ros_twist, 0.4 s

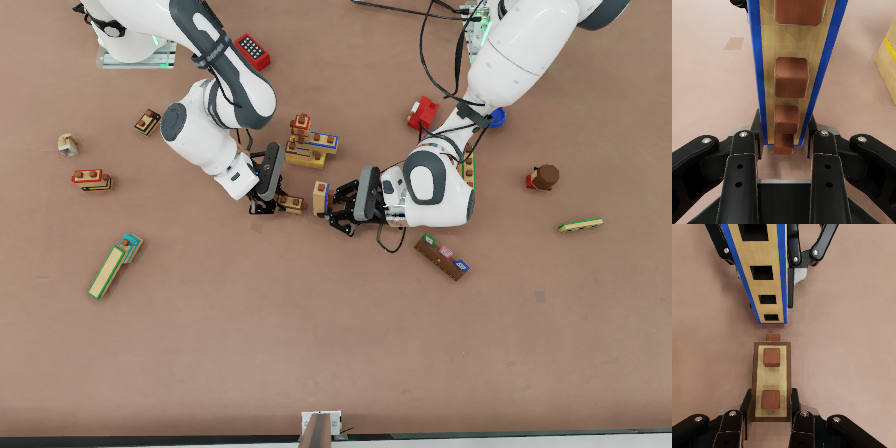R 486 -94 36, 10 48 -87, 98 -21 0, 32. L 504 8 32, -18 -86 -48, -98 20 0, 32. Camera 885 16 1050, -32 2 -95, 1 100 2

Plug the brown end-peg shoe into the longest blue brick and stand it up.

right_twist: {linear: {x: 0.002, y: 0.013, z: -0.018}, angular: {x: 0.00, y: 0.00, z: 0.00}}
right_gripper: {position: 0.000}
left_twist: {linear: {x: -0.004, y: -0.006, z: -0.023}, angular: {x: 0.02, y: 0.04, z: 0.00}}
left_gripper: {position: 0.000}
